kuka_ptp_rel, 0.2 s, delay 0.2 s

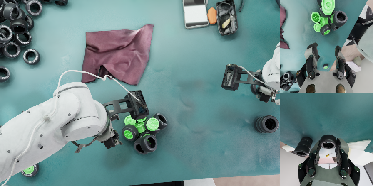R joints -14 -30 -15 -92 -34 -24 61, 351 -356 53, -3 -11 -99, 94 -35 1, 49. L joints 47 -53 -24 -108 32 -13 -81, 258 86 111, -16 -22 -96, -94 -26 21, 54. Camera 225 17 960, 16 -1 -99, -9 -100 0

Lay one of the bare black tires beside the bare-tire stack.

R: PTP_REL {A1 -0.11, A2 -0.19, A3 0.01, A4 0.38, A5 0.23, A6 -0.19, A7 0.01}
R: GRIP(65.7)
L: PTP_REL {A1 -4.11, A2 -6.07, A3 2.84, A4 6.46, A5 -2.09, A6 2.68, A7 0.37}
L: GRIP(53.1)
